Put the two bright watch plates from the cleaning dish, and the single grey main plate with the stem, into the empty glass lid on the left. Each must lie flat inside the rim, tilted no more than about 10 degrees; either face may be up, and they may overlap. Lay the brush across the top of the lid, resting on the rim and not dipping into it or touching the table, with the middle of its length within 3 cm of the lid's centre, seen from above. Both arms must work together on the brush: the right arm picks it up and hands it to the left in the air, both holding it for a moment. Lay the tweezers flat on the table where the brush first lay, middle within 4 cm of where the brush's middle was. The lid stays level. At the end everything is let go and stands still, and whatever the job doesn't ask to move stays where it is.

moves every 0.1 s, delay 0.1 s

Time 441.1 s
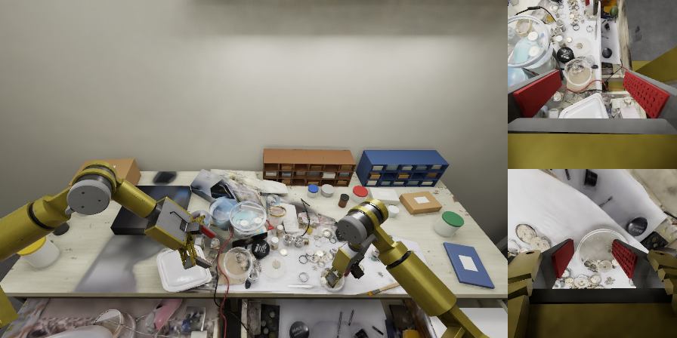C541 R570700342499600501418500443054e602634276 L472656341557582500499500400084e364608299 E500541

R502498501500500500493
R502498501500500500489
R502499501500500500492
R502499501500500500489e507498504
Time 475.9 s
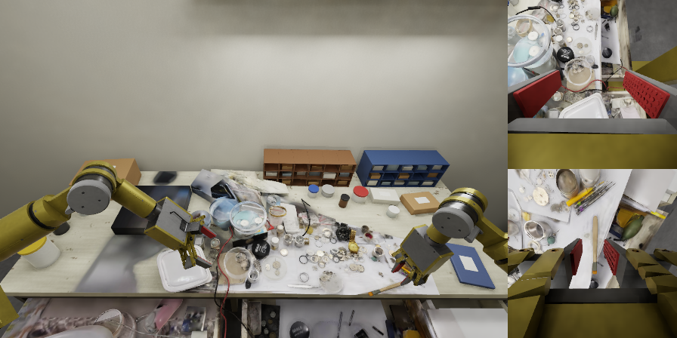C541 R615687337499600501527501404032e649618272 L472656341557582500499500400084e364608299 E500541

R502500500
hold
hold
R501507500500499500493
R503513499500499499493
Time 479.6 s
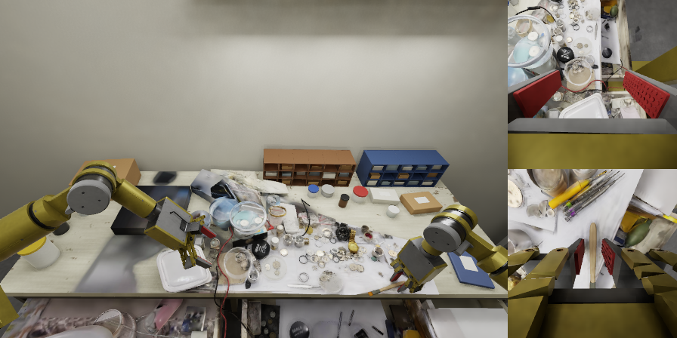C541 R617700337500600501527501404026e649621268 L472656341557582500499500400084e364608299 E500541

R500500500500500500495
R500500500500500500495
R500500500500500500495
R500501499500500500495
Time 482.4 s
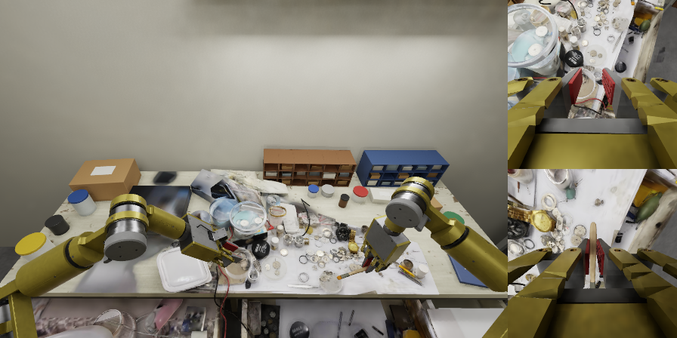C541 R587685344500600500531500405009e629621286 L490664344553582522538500408031e384624291 E500541

R441497514500484501500 L537515500501481499500e563531465
R441498515500481501500 L539514499500479498500
R441498515500481500500 L536515499499480500500
R441498514500481500500 L535514500499481500500
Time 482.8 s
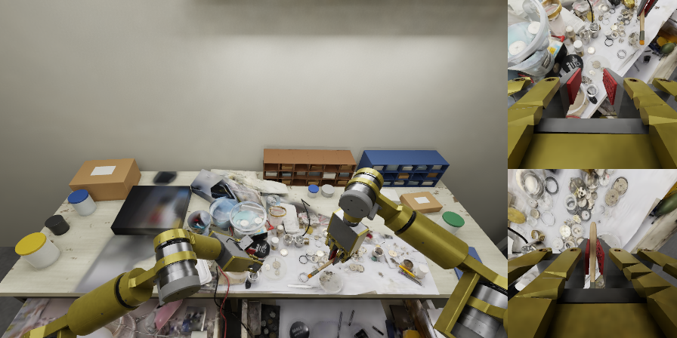C541 R562684351500600500554500416009e612616297 L505670345543582538566501425033e408634279 E500541

R441498514500480500500e450482516 L531511500500484500500e549502474
R442498514500481500500e448479513 L526510499500487500500e543500476
R450498511500485501500 L518507498499490499500
R461498509500487500500 L511504500500495500500
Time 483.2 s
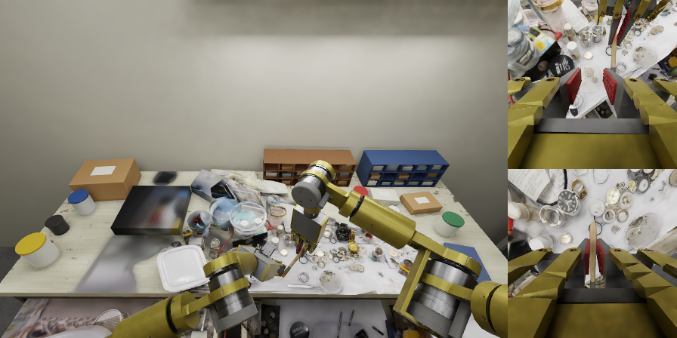C541 R537684357500600500576500435009e592608305 L517675345533582547582500442033e426634271 E500541

R474499506500491500500 L505501500
R483498504500495500500
R493499502
R498499500
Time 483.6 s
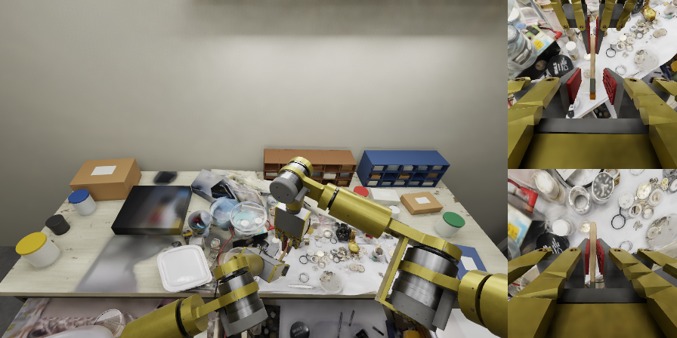C541 R527684359500600500583500445009e582602307 L518676345531582548583500445033e429633270 E500541

hold
hold
L501503502
L502506505
L503510507
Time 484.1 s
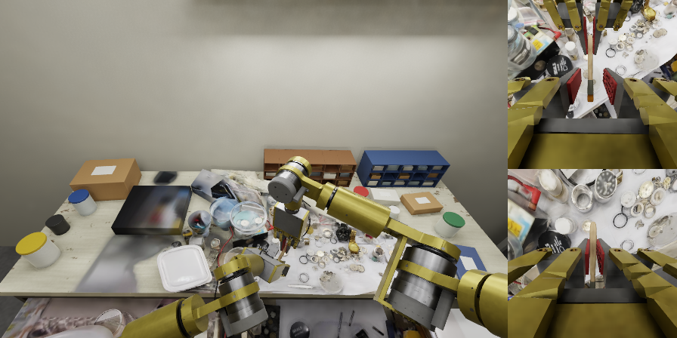C541 R527684359500600500584500445009e582601307 L519677345531582548583501445033e429633270 E500541

L504513509
L504512508
L503510507
L503508505
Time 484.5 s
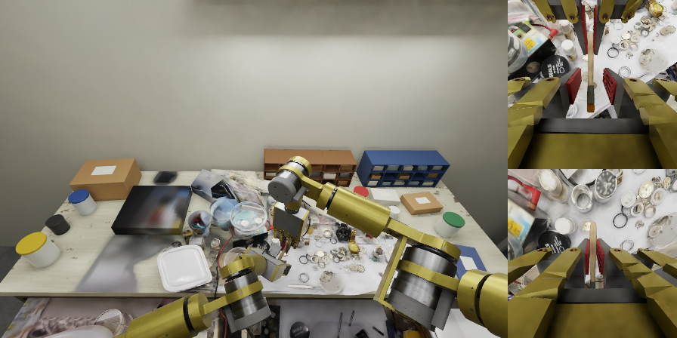C541 R527684359500600500584500445009e582601307 L521682348531582548583501445033e429633271 E500541

L502505503
L501502502500500500495
L500500500500500500495
L500500500500500500495
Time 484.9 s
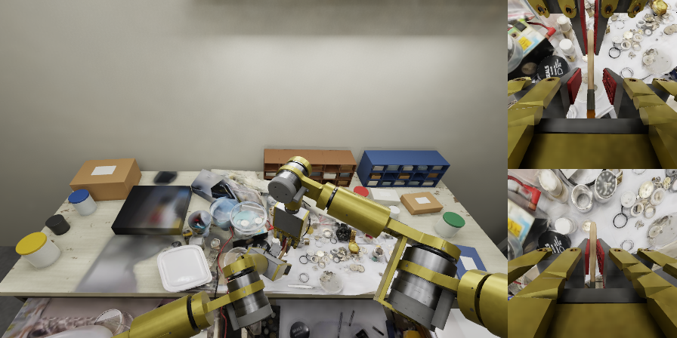C541 R527684359500600500584500445009e582601307 L521684350531582548583501445030e430632272 E500541

L500500500500500500495
L500500500500500500495
L500500500500500500495
L500500500500500500495
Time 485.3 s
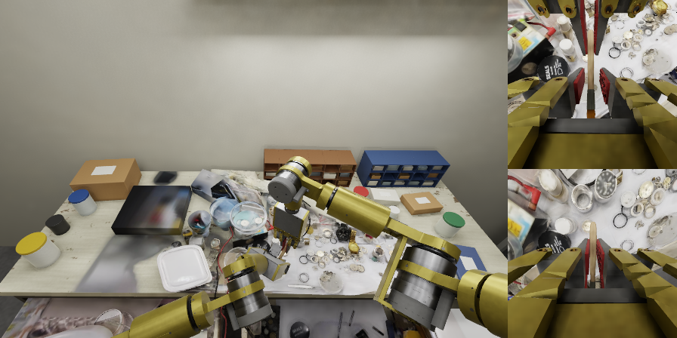C541 R527684359500600500584500445009e582601307 L521684350531582548583501445022e430632272 E500541

L500500500500500500495
L500500500500500500495
L500500500500500500495
L500500500500500500495
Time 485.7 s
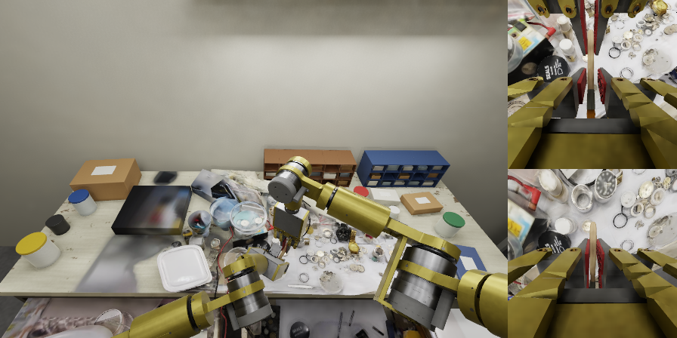C541 R527684359500600500584500445009e582601307 L521684350531582548583501445015e430632272 E500541

L500500500500500500495
L500500500500500500495
L500500500500500500495
L500500500500500500495
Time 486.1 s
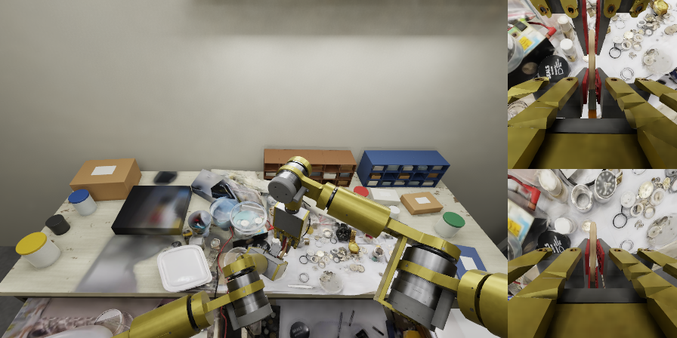C541 R527684359500600500584500446009e582601307 L521684350531582548583501445009e430632272 E500541

L500500500500500500495
L500500500500500500495
L500500500500500500508
hold
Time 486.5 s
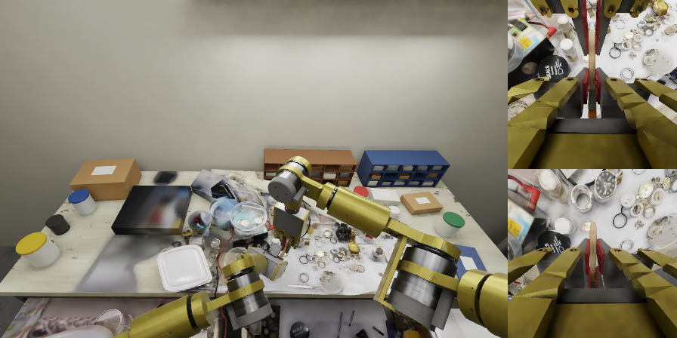C541 R527684359500600500584500446009e582601307 L521684350531582548583501445009e430632272 E500541

hold
hold
R500500500500500500521
R500500500500500500521
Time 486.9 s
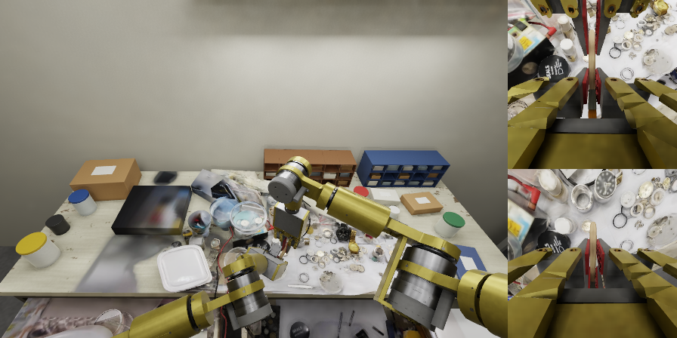C541 R527684359500600500584500446012e582601307 L521684350531582548583501445009e430632272 E500541

R500500500500500500515
hold
hold
hold
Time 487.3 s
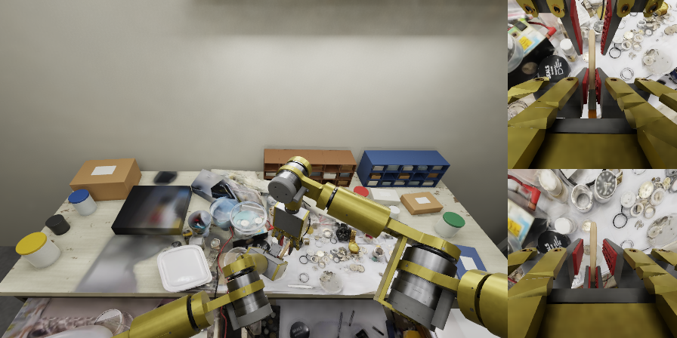C541 R527683359500600500584500446029e582601307 L521684350531582548583501445009e430632272 E500541

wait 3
R500498500
R500496501
R502490501
R504484500 L499501500
R515485500 L496507499
R525488500 L494512499
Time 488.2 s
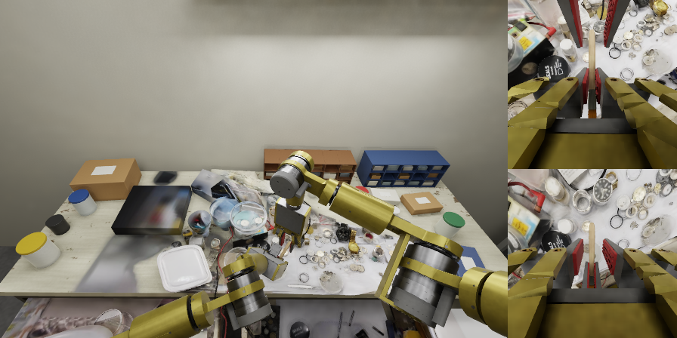C541 R529678359500600500584500446029e584601308 L521684350532582548583500445009e429632272 E500541

R531492501 L492516499
R535495501 L492517499
R526497501 L495517499
R516499501 L497516500e501504490
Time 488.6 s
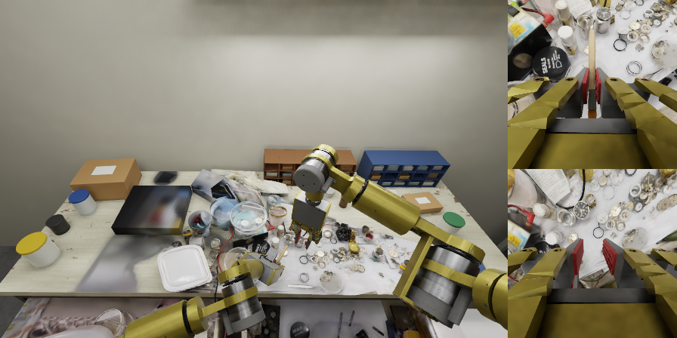C541 R542675360500600500584500445029e594603308 L519690349532582548583500444009e426634270 E500541

R507499500 L498511500e503503491
R502500500 L500507499
L500503500
hold
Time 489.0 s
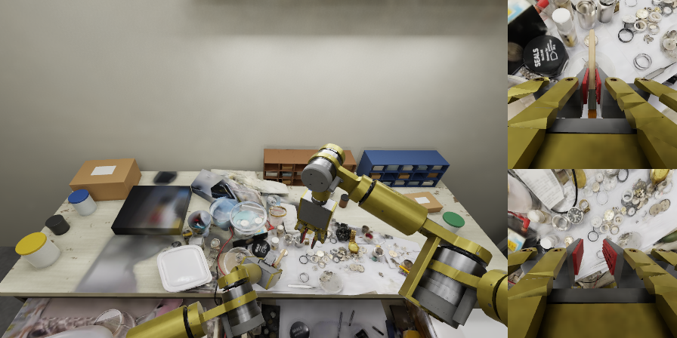C541 R544675360500600500584500445029e597604308 L518695349532582548583501444009e426635268 E500541

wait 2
L500501500
L500502500
L500503500
L500503500
L500502500
